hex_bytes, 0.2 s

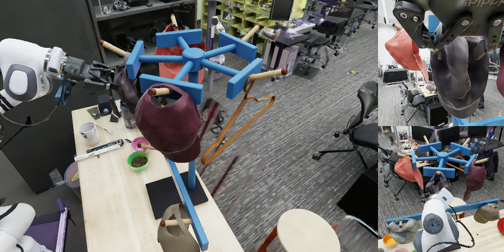R -244 413 691, 92 38 10, 10 2 -100, 64. Camera 1039, 0 67 75, 100 0 0

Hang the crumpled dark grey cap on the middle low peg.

7FE8007FC7F87F87F6504
